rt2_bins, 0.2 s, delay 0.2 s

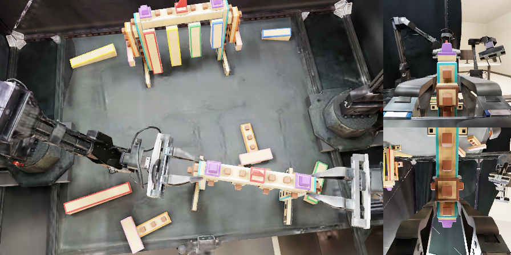R -211 -241 239, 25 93 -28, -97 26 -1, 31. L -145 3 230, -26 -92 29, -96 27 -1, 31. Camera -273 25 910, 32 -2 -95, -11 -99 -1

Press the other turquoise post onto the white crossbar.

0 129 129 128 128 128 128 255 128 127 129 128 128 128 0
